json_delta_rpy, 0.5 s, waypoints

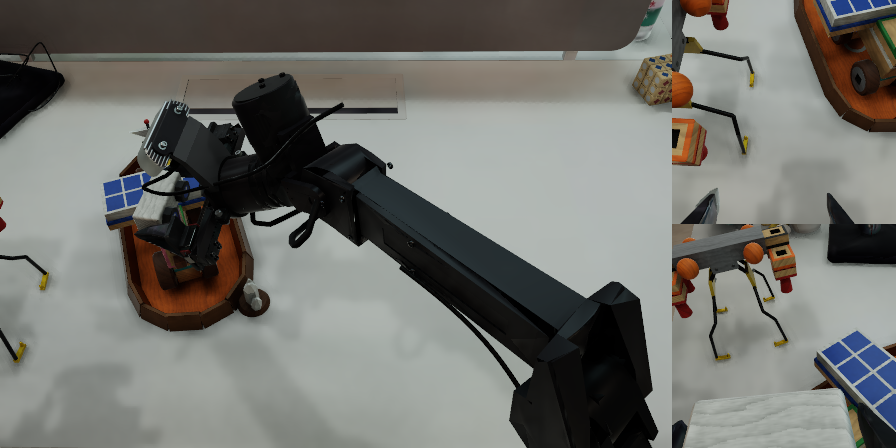R 418 199 197, 17 90 -41, 98 -18 2, 86. L 263 364 202, 71 -1 -71, 5 -100 6, 54. Camera -1 3 698, 61 1 -79, 0 -100 -2

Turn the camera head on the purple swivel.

{"right": {"position": {"x": -6.5, "y": -33.4, "z": 15.9}, "rotation": {"roll": 0.1, "pitch": -0.1, "yaw": 0.5}, "grip": 1.00}, "left": {"position": {"x": 0.0, "y": -0.2, "z": -0.1}, "rotation": {"roll": 0.0, "pitch": 0.0, "yaw": -0.1}, "grip": 0.62}}
